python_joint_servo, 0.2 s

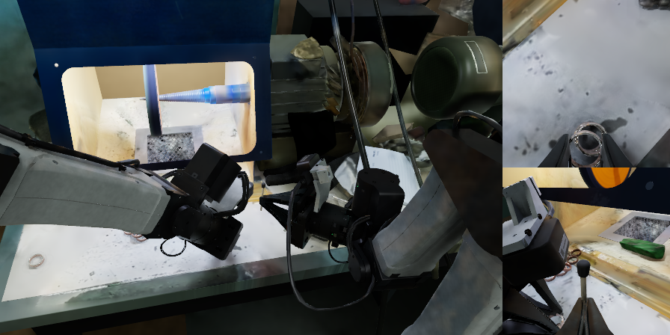R joints -3 96 14 66 -53 -1, 315 -129 109, 61 78 -17, 75 -63 -20, 2. L joints -46 105 57 -10 -3 -4, 306 -50 38, 41 -35 -84, -65 -76 0, 22. Camera -78 -2 564, 72 -17 -68, -16 -98 7
right.servo_j([-0.047, 1.669, 0.246, 1.146, -0.933, -0.021])
right.gripper.move(0.002)
left.servo_j([-0.799, 1.827, 0.998, -0.170, -0.051, -0.072])
left.gripper.move(0.022)

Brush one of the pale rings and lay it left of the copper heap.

right.servo_j([-0.014, 1.691, 0.238, 1.187, -0.934, -0.010])
right.gripper.move(0.000)
left.servo_j([-0.752, 1.705, 1.013, -0.323, 0.038, 0.053])
left.gripper.move(0.000)
